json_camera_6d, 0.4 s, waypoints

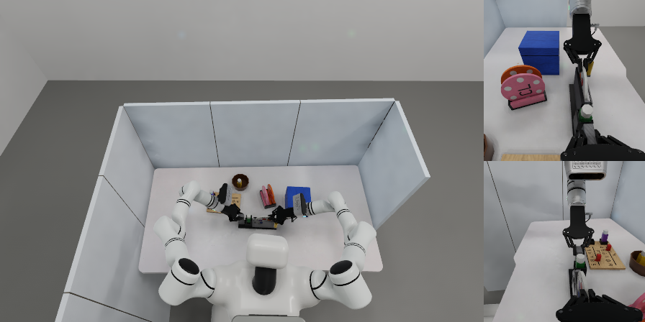R 135 271 1357, -83 28 48, 5 -82 57, 6. L -6 271 1385, 67 45 59, -5 82 -57, 16. Camera 1381, -2 -57 -82
{"right": {"position": [0.135, 0.271, 1.357], "rotation": [-0.556, -0.499, -0.665, 0.055, -0.820, 0.570], "gripper": 0.006}, "left": {"position": [-0.006, 0.271, 1.385], "rotation": [0.742, -0.350, -0.572, -0.053, 0.820, -0.570], "gripper": 0.016}}

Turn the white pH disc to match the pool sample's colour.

{"right": {"position": [0.134, 0.269, 1.357], "rotation": [-0.561, -0.492, -0.665, 0.053, -0.823, 0.565], "gripper": 0.018}, "left": {"position": [-0.006, 0.271, 1.385], "rotation": [0.742, -0.350, -0.572, -0.053, 0.820, -0.570], "gripper": 0.000}}
